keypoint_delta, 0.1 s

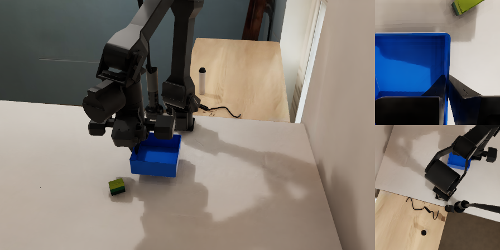R -122 525 649, 1 100 3, -100 0 9, 1. Camera 581, 0 57 82, 100 0 0

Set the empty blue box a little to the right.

R501509499495501501504501500
